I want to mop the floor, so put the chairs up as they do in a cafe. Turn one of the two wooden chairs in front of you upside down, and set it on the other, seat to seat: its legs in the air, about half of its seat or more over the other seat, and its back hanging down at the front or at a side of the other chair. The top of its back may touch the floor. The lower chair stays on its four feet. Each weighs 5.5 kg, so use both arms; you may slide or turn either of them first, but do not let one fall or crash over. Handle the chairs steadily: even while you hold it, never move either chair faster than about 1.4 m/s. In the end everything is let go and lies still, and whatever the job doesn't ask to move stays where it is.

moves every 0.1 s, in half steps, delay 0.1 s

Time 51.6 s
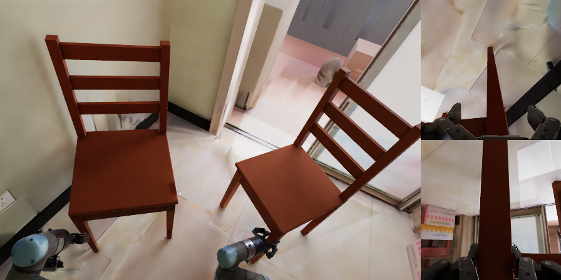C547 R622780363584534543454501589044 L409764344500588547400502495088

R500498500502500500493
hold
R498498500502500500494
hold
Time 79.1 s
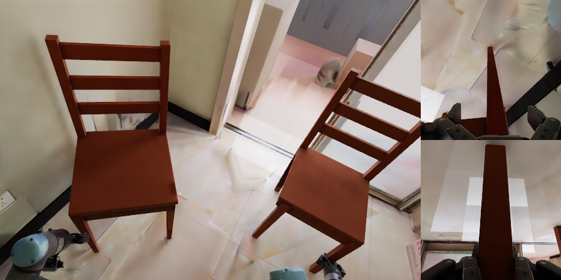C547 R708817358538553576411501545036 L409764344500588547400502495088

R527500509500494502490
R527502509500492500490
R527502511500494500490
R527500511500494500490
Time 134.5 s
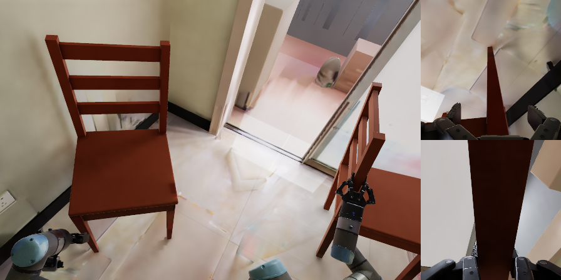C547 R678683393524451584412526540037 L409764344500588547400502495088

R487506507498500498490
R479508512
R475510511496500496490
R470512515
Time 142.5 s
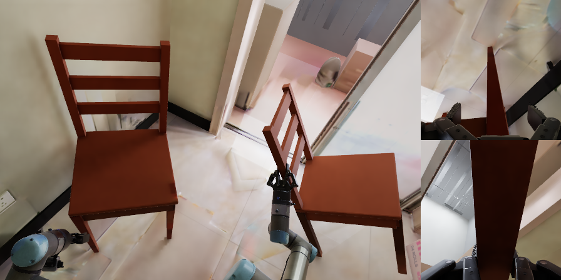C547 R617716421507461592429563532037 L409764344500588547400502495088

R506500499
R506500499
R506500499
R506500499
R506500499
R506500499
R506500499
R506500499
R506500499
R506500499
R504502500
R502504502
R496508504
R491512505500502498490
R487516509498502498490
R485518508498502496490
R483520510496500496490
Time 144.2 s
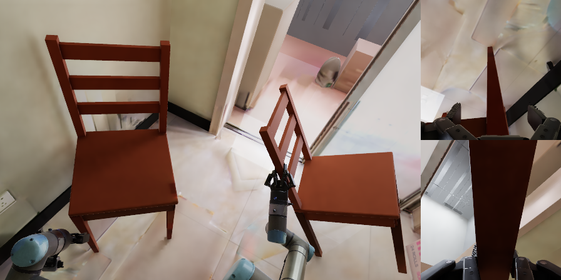C547 R614718422507461592430564532037 L409764344500588547400502495088

R481522510
R485518508
R485518510498502498490
R485518508498502496490
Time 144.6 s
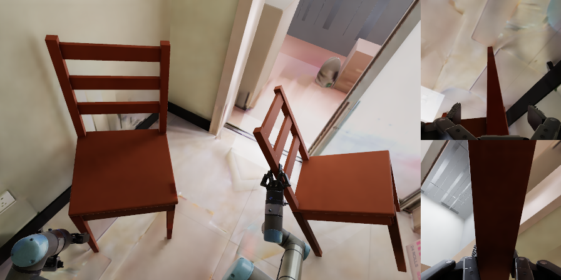C547 R611722424506462592431566531037 L409764344500588547400502495088

R485516508
R485518506498500496490
R485518508
R485518508
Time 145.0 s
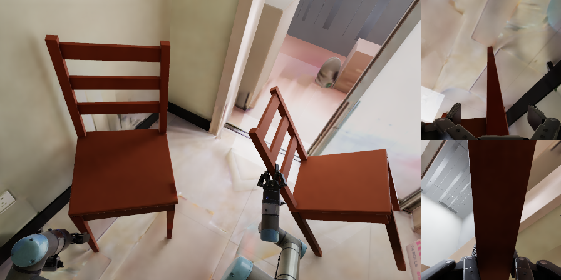C547 R607725425505463593433568530037 L409764344500588547400502495088

R487516509498502498490
R487516509498502496490
R487516507
R485518506498500496490
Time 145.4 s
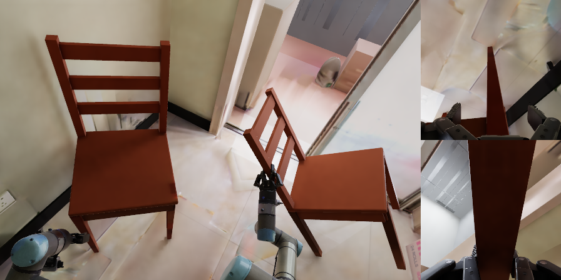C547 R604728427504464593435570530037 L409764344500588547400502495088

R485518506
R485518508498500496490
R487516509498502496490
R485518506
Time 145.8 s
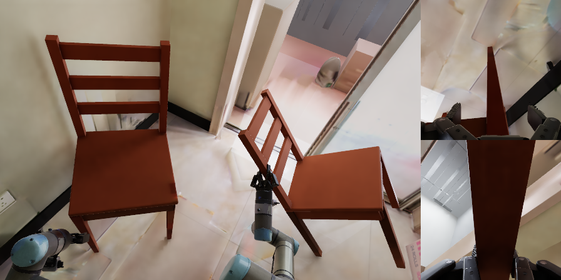C547 R601731428503465594436572529037 L409764344500588547400502495088

R487516507498502496490
R487516507
R487516507498500496490
R487516507
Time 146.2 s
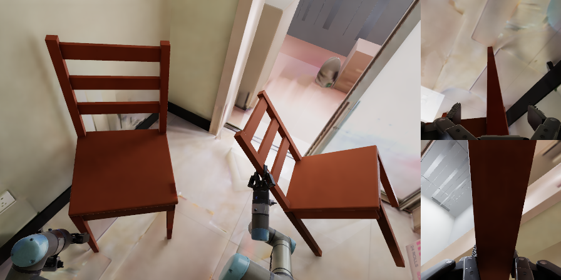C547 R598735430503466594438573528037 L409764344500588547400502495088

R487516507498500496490
R485518506500502496490
R487516507
R487516505500502496490
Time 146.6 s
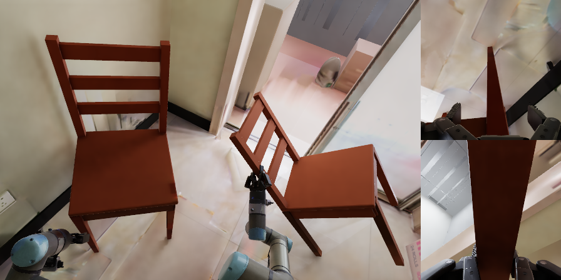C547 R595739431502467594440575527037 L409764344500588547400502495088

R487516507498500496490
R487516507
R487516507498500496490
R485518506
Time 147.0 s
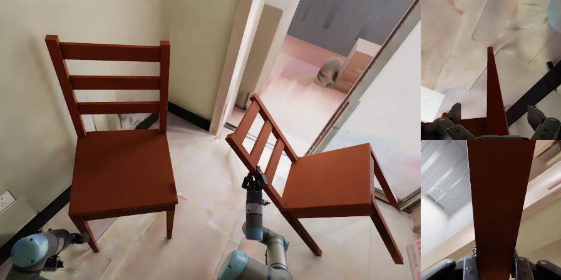C547 R592742432501468595441577526037 L409764344500588547400502495088

R487516505498502496490
R487516505500502496490
R487516505499502494490
R487514505
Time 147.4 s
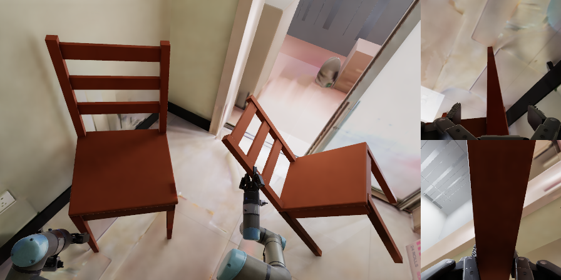C547 R589746434500469595444578525037 L409764344500588547400502495088

R489514505
R487516507500500496490
R489514505
R489512505
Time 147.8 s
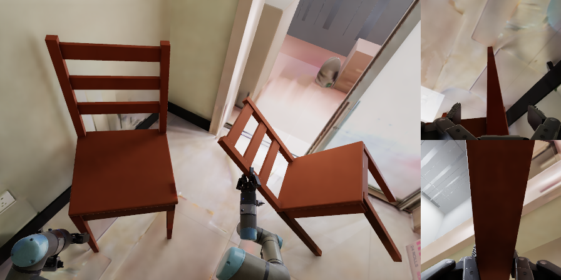C547 R586750435499470596445580524037 L409764344500588547400502495088

R489512505500502496490
R491512505
R492508503
R492508503500500498490
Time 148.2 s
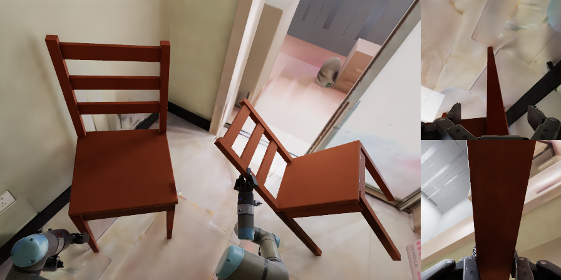C547 R584753436499471596447581524037 L409764344500588547400502495088

R492510503
R492508501500500496490
R492510501
R492508503
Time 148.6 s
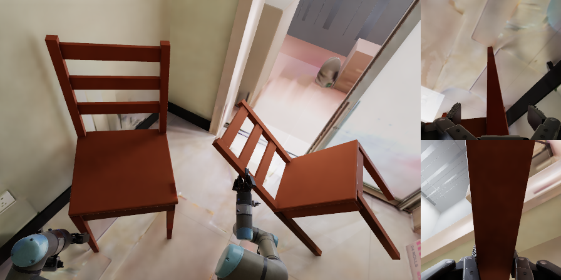C547 R582756437498472596448582523037 L409764344500588547400502495088

R496504502500502498490
R496502502
R496502500500500496490
R496500500
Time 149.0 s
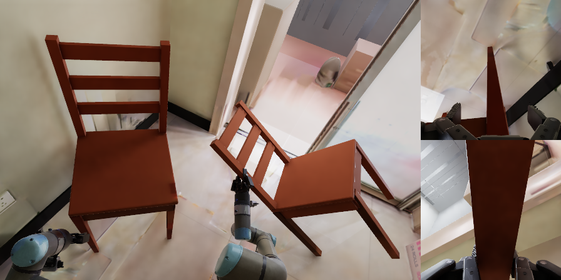C547 R581758437499473596449583523037 L409764344500588547400502495088

R496502502
R498500500
hold
R500494500
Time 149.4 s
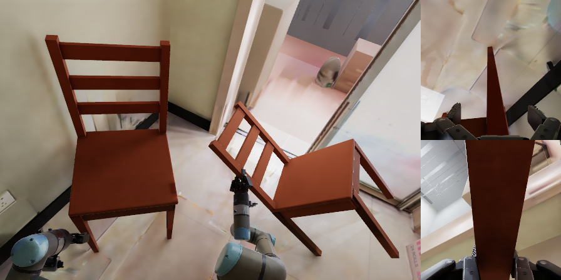C547 R580759438498473596449583522037 L409764344500588547400502495088

R500496500502502498490
R498498500
R498496500
R498496500
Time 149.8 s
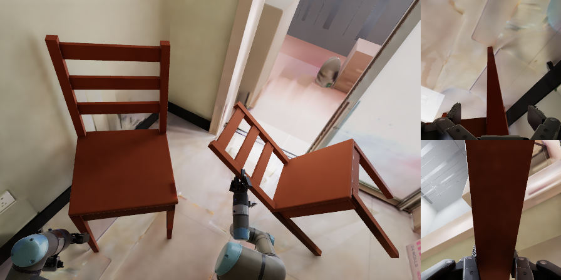C547 R579760438498473596450584522037 L409764344500588547400502495088

R498496500500500498490
R500496498
R500496498
R502492496
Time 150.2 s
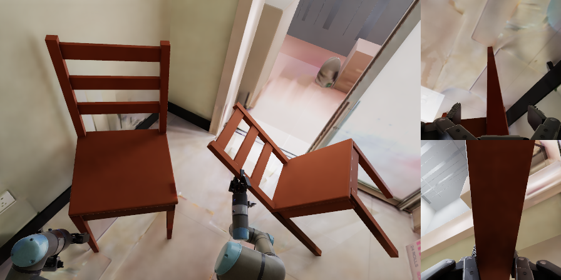C547 R579761439497474597450584521037 L409764344500588547400502495088

R502492498
R500494498
R500496500
R500496500
R498496500502502498490
R500494498
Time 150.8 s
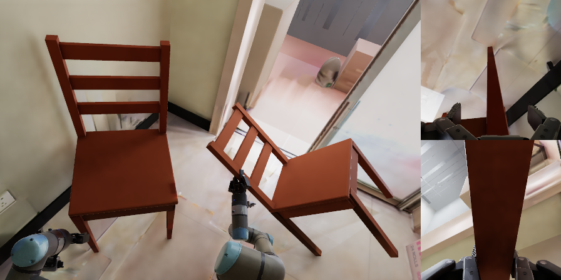C547 R578762439498474597450584521037 L409764344500588547400502495088

R500492498
R500492498
R500492498
R500492498
R502490498
R502490498
R502490498
R502490498
R502490498
R502490498
R502490498
R502490498
R502490498
R502492496
R501492494
R501494492502498498490
R501494490
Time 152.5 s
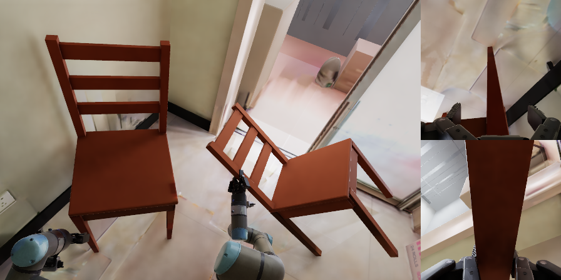C547 R578763438497475597451585521037 L409764344500588547400502495088

R500494486
R500494482502498498490
R500496478
R501496476502496496490
